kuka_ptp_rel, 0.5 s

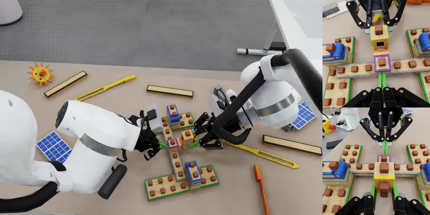R joints 19 13 -3 -129 69 112 -139, 435 -91 51, -26 82 -51, 95 31 1, 31. L joints -66 1 22 -138 -101 161 123, 407 1 55, 22 -68 -70, -95 -31 0, 0. Camera 7 -29 738, 63 5 -77, 8 -100 0

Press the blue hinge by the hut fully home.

R: PTP_REL {A1 -0.20, A2 0.17, A3 0.10, A4 -0.01, A5 0.35, A6 -0.33, A7 -0.45}
R: GRIP(48.7)
L: PTP_REL {A1 0.04, A2 -1.75, A3 0.13, A4 -1.16, A5 1.70, A6 0.44, A7 -1.21}
L: GRIP(0.3)
